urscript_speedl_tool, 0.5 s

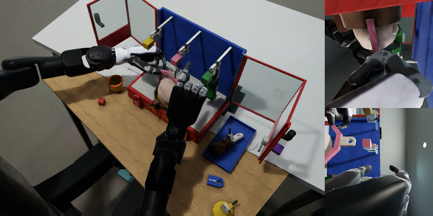R 66 549 467, 15 -2 99, 0 -100 -2, 39, tips -22 102 165, -24 161 181, -27 98 112, -47 103 114, -63 103 107. L 1 670 573, 60 -18 -78, 77 -13 62, 9, tips 48 115 156, 49 151 160, 42 111 102, 62 113 95, 78 117 89. Camera 821, 0 84 54, 100 0 0

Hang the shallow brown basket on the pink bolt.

speedl(in_tool([0.000, 0.000, 0.000, 0.00, 0.00, 0.00]), a=5) # right
rq_move(117) # right
set_thumb([0.000, 0.000, 0.000]) # right
set_index([0.000, 0.000, 0.000]) # right
set_middle([0.000, 0.000, 0.000]) # right
set_ring([0.000, 0.000, 0.000]) # right
set_little([0.000, 0.000, 0.000]) # right
speedl(in_tool([-0.011, 0.008, 0.006, -0.04, 0.00, 0.01]), a=5) # left
rq_move(255) # left
set_thumb([0.000, 0.000, 0.000]) # left
set_index([0.000, 0.000, 0.000]) # left
set_middle([0.000, 0.000, 0.000]) # left
set_ring([0.000, 0.000, 0.000]) # left
set_little([0.000, 0.000, 0.000]) # left
